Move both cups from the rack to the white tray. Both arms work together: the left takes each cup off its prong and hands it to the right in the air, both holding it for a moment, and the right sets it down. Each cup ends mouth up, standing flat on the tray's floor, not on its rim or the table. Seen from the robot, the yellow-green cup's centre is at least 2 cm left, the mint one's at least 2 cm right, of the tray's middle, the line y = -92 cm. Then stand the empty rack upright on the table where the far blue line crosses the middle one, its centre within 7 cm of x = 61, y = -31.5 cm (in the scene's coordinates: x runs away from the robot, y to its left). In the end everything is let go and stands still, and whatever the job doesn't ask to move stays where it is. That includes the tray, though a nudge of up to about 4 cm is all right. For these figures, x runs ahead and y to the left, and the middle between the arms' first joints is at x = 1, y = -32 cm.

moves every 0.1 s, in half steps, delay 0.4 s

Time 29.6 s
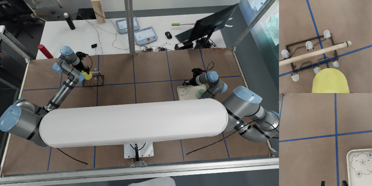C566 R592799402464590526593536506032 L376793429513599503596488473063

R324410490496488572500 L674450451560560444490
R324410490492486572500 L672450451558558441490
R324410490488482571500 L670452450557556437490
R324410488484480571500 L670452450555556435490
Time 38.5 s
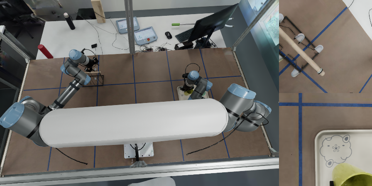C566 R605836401506600501600494506004 L395794445520595524559469575061

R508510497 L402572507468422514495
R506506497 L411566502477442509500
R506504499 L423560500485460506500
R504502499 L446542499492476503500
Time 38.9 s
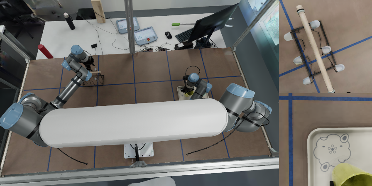C566 R608844401507600501600493506004 L384801447506599511526488596052

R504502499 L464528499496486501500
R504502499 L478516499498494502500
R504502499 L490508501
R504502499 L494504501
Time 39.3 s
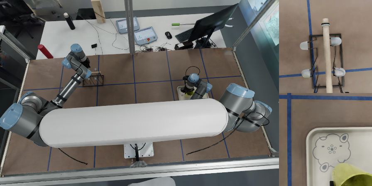C566 R608845401507600501600493506004 L373809448500600501500499600049

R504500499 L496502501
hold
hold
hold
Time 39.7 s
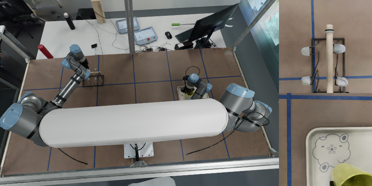C566 R609845401507600501600493506004 L370811448499600499496501600049

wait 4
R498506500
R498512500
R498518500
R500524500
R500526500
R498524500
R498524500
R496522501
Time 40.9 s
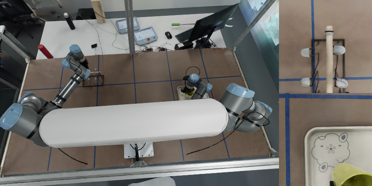C566 R609846400507600501600493505004 L369812448499600499496501600049

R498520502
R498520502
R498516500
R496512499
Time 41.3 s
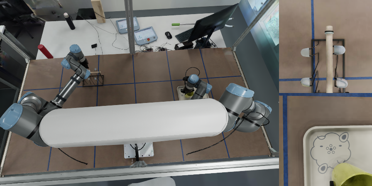C566 R609849400507600501600493505004 L369812448499600499496501600049

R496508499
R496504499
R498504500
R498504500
